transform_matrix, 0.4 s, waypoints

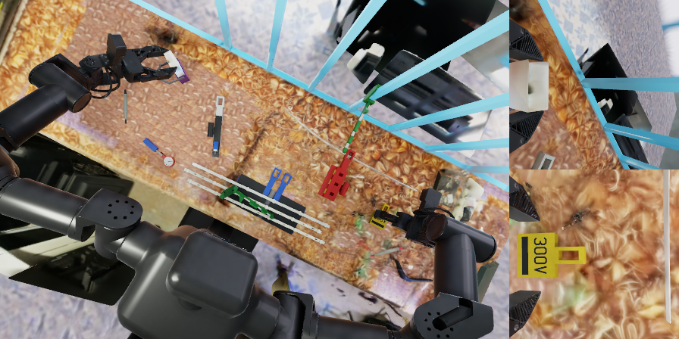R 376 -512 41, -11 -2 -99, 7 -100 1, 81. L 453 466 130, 69 -43 -58, -53 -85 1, 60. Camera 295 32 996, -1 -1 -100, 52 -86 0
right matrix: 0.991 0.074 -0.111 0.376 0.072 -0.997 -0.022 -0.512 -0.112 0.013 -0.994 0.041; gripper: 0.081
left matrix: 0.496 -0.527 0.690 0.453 -0.299 -0.850 -0.434 0.466 0.815 0.009 -0.579 0.130; gripper: 0.060

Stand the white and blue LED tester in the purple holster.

right matrix: 0.991 0.074 -0.112 0.376 0.072 -0.997 -0.022 -0.512 -0.113 0.013 -0.994 0.041; gripper: 0.080
left matrix: 0.495 -0.528 0.690 0.452 -0.301 -0.849 -0.434 0.465 0.815 0.007 -0.579 0.125; gripper: 0.019
